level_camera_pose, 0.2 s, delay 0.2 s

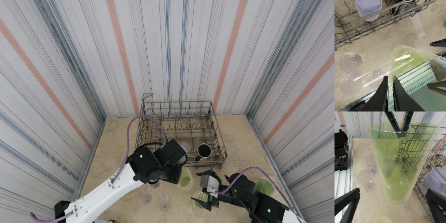R 99 658 209, -85 39 36, 31 -18 93, 91. L 6 614 246, 30 92 26, 91 -18 -38, 6. Camera 898, -2 72 70, 100 3 0
R525665302415539536531482593091 L501653312530592526591482462006

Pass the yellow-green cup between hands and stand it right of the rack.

R519663306415535539534480592091 L501653312530592526591482462000
